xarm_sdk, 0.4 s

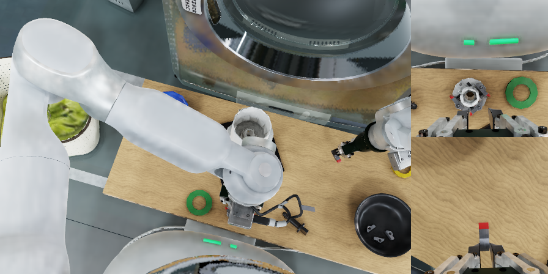R 510 -237 187, 4 24 -97, -63 76 16, 11. L 280 -10 304, 0 0 -100, -2 100 0, 23. Camera 105 22 1264, 31 8 -95, 26 -97 0
right.set_servo_cartesian([509.9, -236.6, 186.7, 170.3, 10.7, -141.8])
right.set_gripper_position(99)
left.set_servo_cartesian([280.3, -10.2, 304.0, -179.9, -0.1, -178.6])
left.set_gripper_position(203)

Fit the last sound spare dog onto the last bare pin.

right.set_servo_cartesian([468.1, -200.8, 200.7, 156.3, 16.0, -152.1])
right.set_gripper_position(39)
left.set_servo_cartesian([279.3, -27.6, 304.3, -179.9, -0.2, -178.1])
left.set_gripper_position(209)
